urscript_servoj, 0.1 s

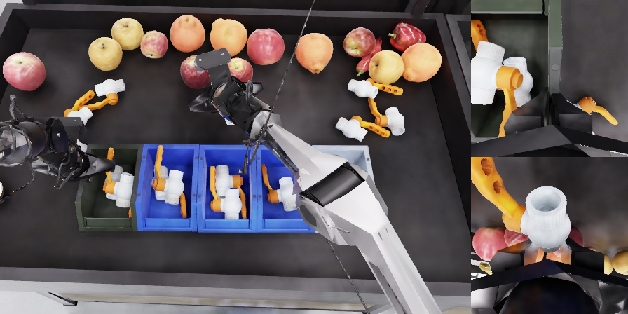R joints 35 154 -133 -24 41 31, 561 25 99, 63 9 -77, -27 96 -11, 28. L joints 2 117 -62 0 33 3, 370 310 71, 14 -1 -99, 0 100 -1, 2. Camera -3 1 845, 48 0 -88, 0 -100 1
servoj([0.6122, 2.6931, -2.3276, -0.4266, 0.7096, 0.5376]) # right
rq_move(171) # right
servoj([0.0324, 2.0395, -1.0739, 0.0006, 0.5714, 0.0443]) # left
rq_move(248) # left

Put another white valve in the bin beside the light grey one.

servoj([0.6122, 2.6381, -2.2812, -0.4454, 0.6792, 0.5497]) # right
rq_move(215) # right
servoj([0.0296, 2.0386, -1.0766, 0.0151, 0.5550, 0.0305]) # left
rq_move(255) # left
